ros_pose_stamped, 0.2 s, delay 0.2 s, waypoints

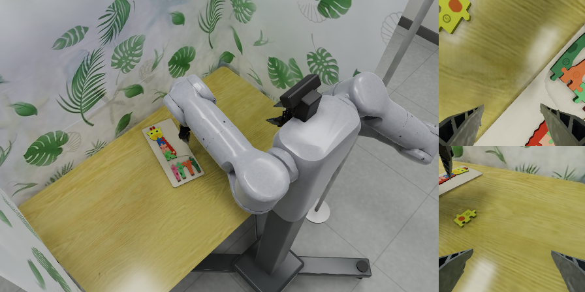R 296 -249 118, 77 28 -57, 34 -94 0, 78. L 469 45 66, 0 1 -100, -45 89 1, 59. Camera -222 538 1245, 40 -39 -83, -69 -72 0
right_pose: {position: {x: 0.2960, y: -0.2491, z: 0.1181}, orientation: {x: -0.873, y: -0.154, z: -0.455, w: 0.081}}
right_gripper: {position: 0.0784}
left_pose: {position: {x: 0.4693, y: 0.0450, z: 0.0655}, orientation: {x: 0.231, y: -0.973, z: -0.003, w: 0.001}}
left_gripper: {position: 0.0591}

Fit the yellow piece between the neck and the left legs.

right_pose: {position: {x: 0.2964, y: -0.2488, z: 0.1179}, orientation: {x: -0.873, y: -0.154, z: -0.455, w: 0.081}}
left_pose: {position: {x: 0.4536, y: 0.0222, z: 0.0650}, orientation: {x: 0.308, y: -0.951, z: -0.002, w: 0.002}}
left_gripper: {position: 0.0598}
